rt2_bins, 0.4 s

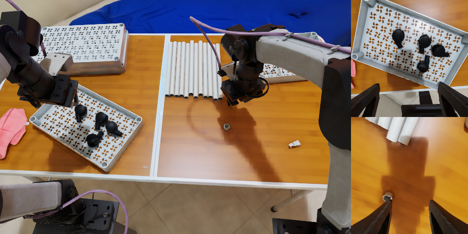R 349 -109 73, 1 2 -100, 49 -87 -1, 45. L 244 356 193, 21 5 -98, -6 -100 -6, 70. Camera -73 2 704, 49 9 -87, 10 -99 -5

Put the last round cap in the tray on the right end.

0 102 137 105 125 133 137 126 128 128 128 128 128 128 56
